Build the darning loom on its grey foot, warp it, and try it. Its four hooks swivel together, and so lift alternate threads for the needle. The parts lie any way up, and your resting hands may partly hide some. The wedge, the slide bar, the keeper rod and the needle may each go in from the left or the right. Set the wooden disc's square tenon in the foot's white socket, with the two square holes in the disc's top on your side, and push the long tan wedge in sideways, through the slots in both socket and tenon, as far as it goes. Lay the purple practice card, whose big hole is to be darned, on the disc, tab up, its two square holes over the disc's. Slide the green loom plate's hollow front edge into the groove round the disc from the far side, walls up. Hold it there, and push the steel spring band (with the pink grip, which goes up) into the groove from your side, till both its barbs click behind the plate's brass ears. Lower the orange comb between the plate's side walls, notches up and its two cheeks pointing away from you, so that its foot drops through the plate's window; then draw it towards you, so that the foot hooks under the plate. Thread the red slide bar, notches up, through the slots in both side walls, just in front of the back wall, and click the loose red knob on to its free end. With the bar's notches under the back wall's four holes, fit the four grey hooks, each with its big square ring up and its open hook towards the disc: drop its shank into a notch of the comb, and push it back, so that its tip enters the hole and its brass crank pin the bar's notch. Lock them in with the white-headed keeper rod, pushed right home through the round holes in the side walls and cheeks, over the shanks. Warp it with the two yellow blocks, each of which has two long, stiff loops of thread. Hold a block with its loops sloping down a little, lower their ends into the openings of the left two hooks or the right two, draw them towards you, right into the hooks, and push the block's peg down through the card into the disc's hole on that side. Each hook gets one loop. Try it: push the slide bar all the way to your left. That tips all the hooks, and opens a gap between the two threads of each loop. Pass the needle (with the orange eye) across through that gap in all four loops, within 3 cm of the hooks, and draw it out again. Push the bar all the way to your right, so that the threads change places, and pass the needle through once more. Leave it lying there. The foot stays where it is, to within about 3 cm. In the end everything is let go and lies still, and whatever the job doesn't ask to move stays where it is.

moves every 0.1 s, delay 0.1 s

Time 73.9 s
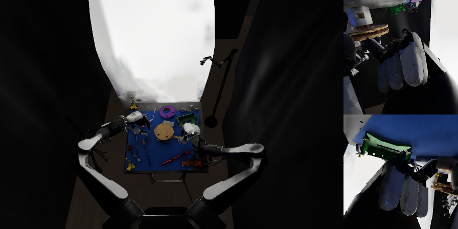C558 R511790387415551515476490403017 L462782396579524443561470573019

R490499500
R489499500
R490498500
R492498499
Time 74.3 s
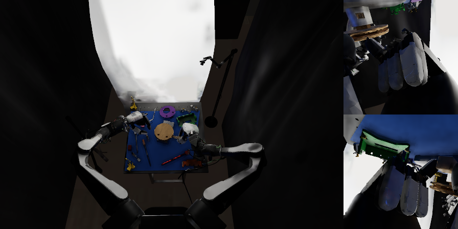C558 R510790388415551515476490403017 L462782396579524443561470573019

R493499499
R494499499
R494498499
R495498499
R496499500
R497499500
R497499500
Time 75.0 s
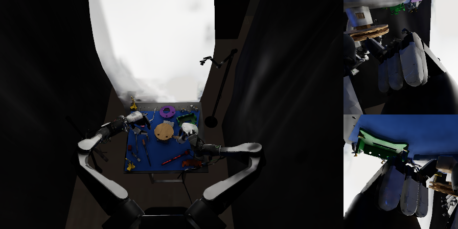C558 R509790388415550515477489403017 L462782396579524443561470573019

R498499500
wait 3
R496499501
R493498501500499500490
R491498501
R490499501501499500490
R491499500
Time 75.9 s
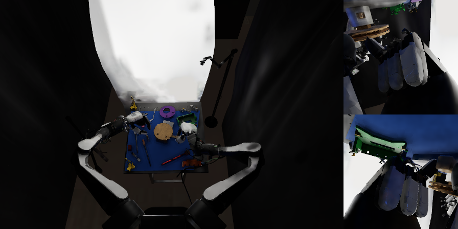C558 R507790389415551515477490403017 L462782396579524443561470573019

R492499498
R493498499497498501490
R494498500492498502490
R493497498502498500490
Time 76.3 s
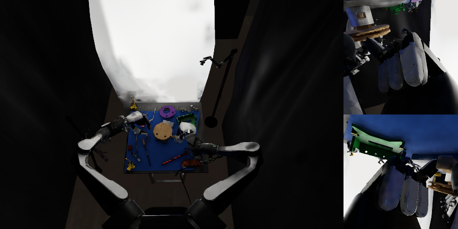C558 R506790389415552513477486404017 L462782396579524443561470573019

R492496495513499498490
R493497494512499498490
R496499497501498500490
R499499500494498501490
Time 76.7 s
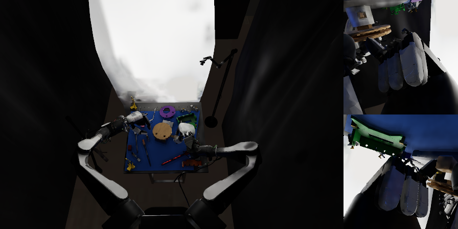C558 R505790389416551519475495403017 L462782396579524443561470573019

R499498501495498501490
R500498501
R500498500
R500497500
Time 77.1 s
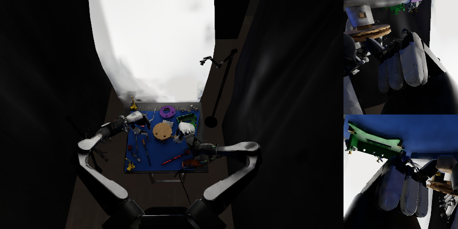C558 R505790389415551515476490403017 L462782396579524443561470573019

R500498500
R500498500
R500498500
hold
hold
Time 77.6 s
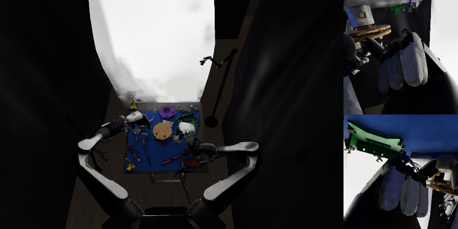C558 R505789389415551515477490403017 L462782396579524443561470573019

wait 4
R500501500
R500503500
R500502500500500500516
R500502500500500500516
R500502500500500500513
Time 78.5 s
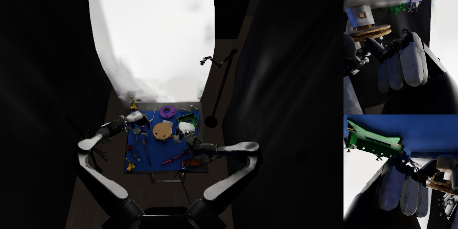C558 R503787389414549515478491403020 L462782396579524443561470573019

R505507498499501497508
R509511498498502497507
R508509499498501498506
R505505500499501498505
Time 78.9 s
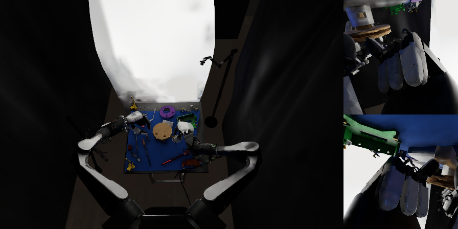C558 R503788388414549514479491403023 L462782396579524443561470573019

R512502498500501499505
R519501495500500500505
R527502493500500499505
R528502493500501498505
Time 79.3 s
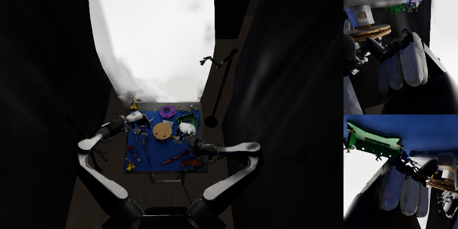C558 R507789387414549514479491403023 L462782396579524443561470573019

R523502494500501498505
R515502493500501499505
R509502490500500500505
R505502492500500500505
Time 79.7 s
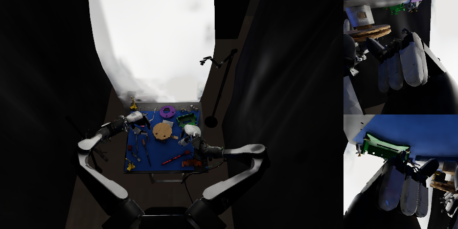C558 R513790384414549514478491403024 L462782396579524443561470573019

R502501493500500499505
R499500494500500499505
R498501493
R498501495
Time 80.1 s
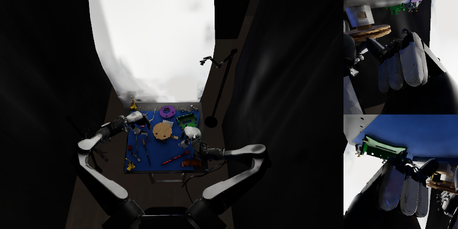C558 R512790381414550514479491403024 L462782396579524443561470573019

R498501498
R497500500
R495500501
R494500501
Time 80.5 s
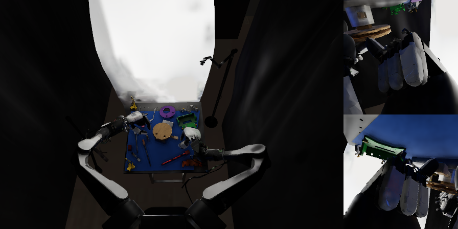C558 R512790381415551514479491403024 L462782396579524443561470573019

R495500501
R497500501
hold
hold
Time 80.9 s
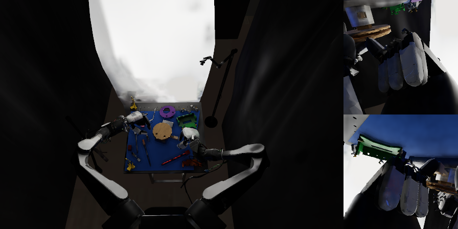C558 R510790380414550513479490403024 L462782396579524443561470573020

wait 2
R498500501
R496500501
R494500501
R493500501
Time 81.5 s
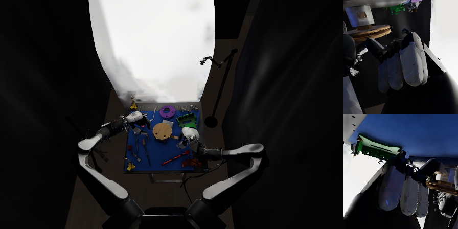C558 R509790381415550513479491403024 L462782396579524443561470573020

R494500501
R494499501
R494500500
R494500499
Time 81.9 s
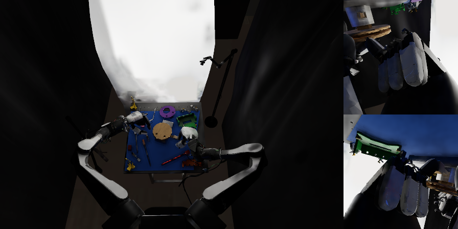C558 R508790382415551514478491403024 L462782396579524443561470573020

R496500499
R497500499
R497500498
R497500498
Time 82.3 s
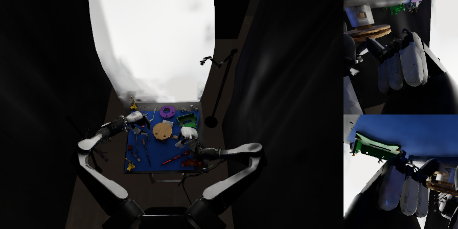C558 R508790382415551515478491403024 L462782396579524443561470573020

R497500498
R497500499
R497500499
R497500498
R497500499
R498500499
R498500499
R498500499
R498500499
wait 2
R497500498
R496500497
R495500497
R494500497
R494499497
R492499497
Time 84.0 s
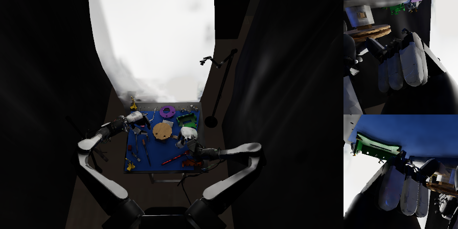C558 R508791382416552516476492403024 L462782396579524443561470573020

R493499497
R493499497
R493499497
R493499497
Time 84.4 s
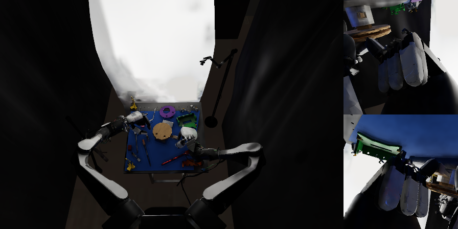C558 R508791382416552517476492403024 L462782396579524443561470573020

R493499497
R493499497
R493498497
R493498497
R493499497
R493499497
R493499497
R493499497
R493498497
R501499497500499501500 L489489502497503504500
R508500497 L478479504494506508500
R509500497500500500500 L478480510498504507500
R515498498 L478475507499502506500
R521496498500502498500 L482471497496504508500
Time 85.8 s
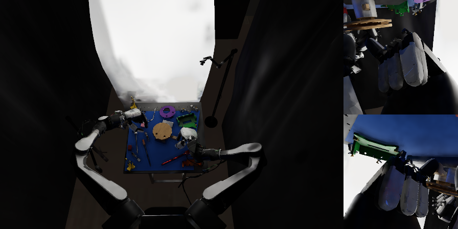C558 R507790380414549514479490403024 L456775396572525435570483570020

R522496499501502498500 L486471496497504507500
R529492500501503497500 L488471497497505507500
R533487499501503496500 L487472494494506509500
R535480512503501497528 L492481498497504506500
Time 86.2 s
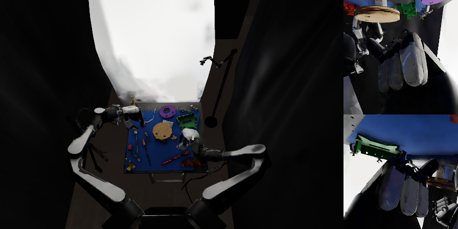C558 R511788377414549511481489402024 L451765392562527426577499564020

R536476524505498498528 L498491503
R536474532506497498522 L499499502
R532475538507494496513
R524475541509490496509
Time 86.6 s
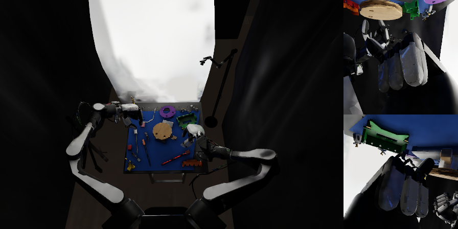C558 R518780384413549503493493401045 L451762393561528426577499563020

R517482530507494498507
R514487529506493496506
R510488532506488494505
R507487537507485492505
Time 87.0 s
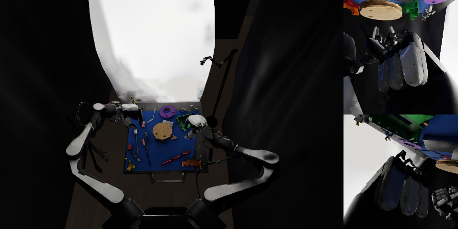C558 R520774393415552490511500401047 L450763393561528426577499563020

R507489539508486491505
R504492538506487491500
R502496538506487489500
R500497540505488487500
